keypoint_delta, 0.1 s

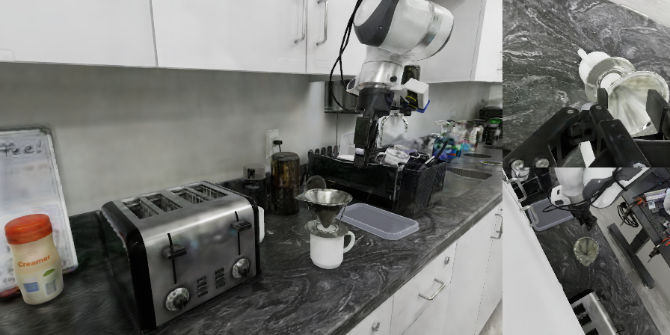R 246 146 619, -24 95 -20, -53 -30 -79, 40. Camera 390, -1 24 97, 100 3 0

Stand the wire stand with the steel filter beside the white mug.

R492508524480498499486489488
